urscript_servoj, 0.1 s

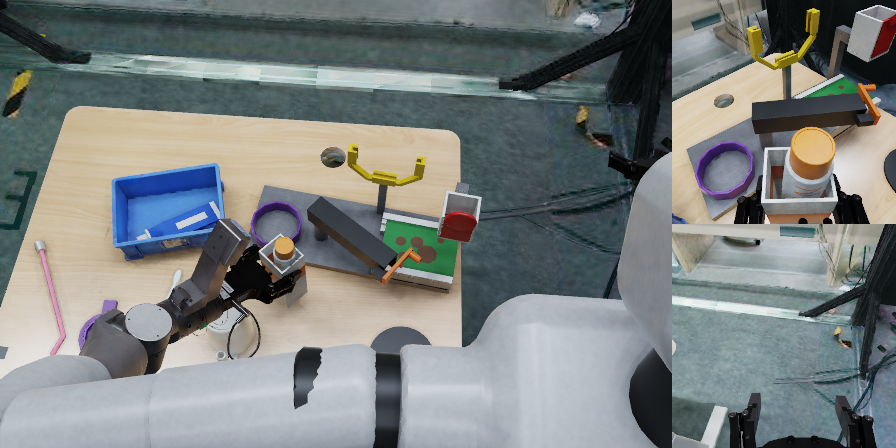R joints 7 10 -3 -86 3 35 8, 574 -225 144, 81 14 -57, 15 -99 -2, 70. L joints 43 77 13 -91 -54 -32 -22, 324 350 141, 67 -60 -44, -66 -75 1, 54. Camera -147 225 1115, 49 4 -87, 8 -100 0
servoj([0.1270, 0.1678, -0.0575, -1.4967, 0.0516, 0.6154, 0.1416]) # right
rq_move(0) # right
servoj([0.7508, 1.3454, 0.2288, -1.5936, -0.9349, -0.5520, -0.3816]) # left
rq_move(60) # left

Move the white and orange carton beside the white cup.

servoj([0.7292, 1.3304, 0.2158, -1.5018, -0.9874, -0.5770, -0.4460]) # left
rq_move(211) # left
